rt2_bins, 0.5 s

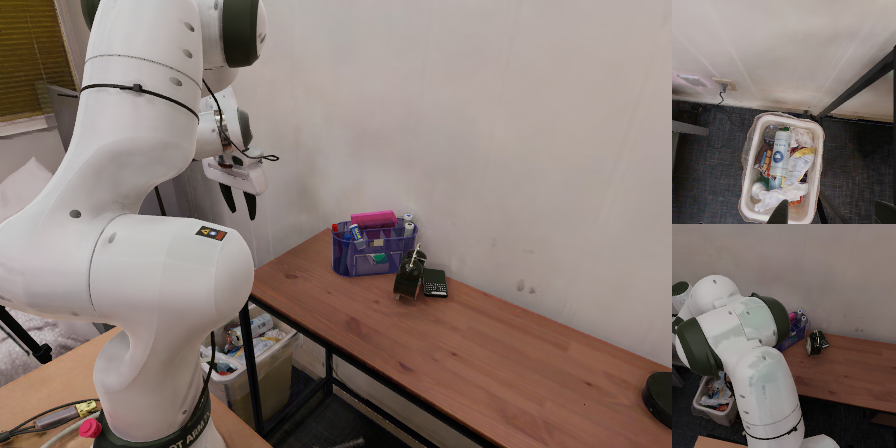R 497 443 105, 16 4 -99, 7 -100 -3, 67. Camera -136 -374 616, 69 54 -48, 62 -79 0

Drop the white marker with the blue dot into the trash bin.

0 150 81 151 128 128 128 158
